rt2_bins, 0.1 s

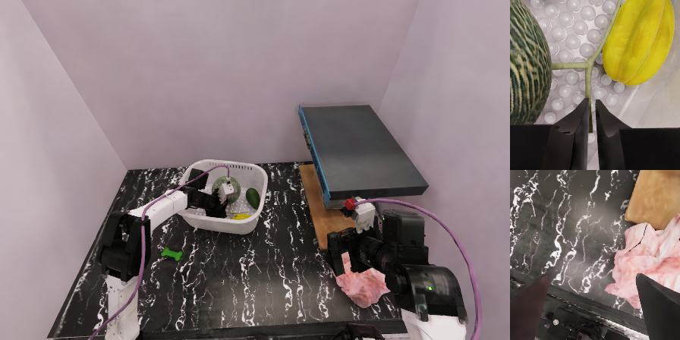R 188 -266 273, 68 31 -67, 36 -93 -7, 86. L 454 75 55, 20 -67 -72, -95 -31 2, 5. Camera -68 -53 856, 69 0 -73, -3 -100 -3

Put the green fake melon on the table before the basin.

0 128 128 128 128 128 128 0 127 130 134 129 129 128 255
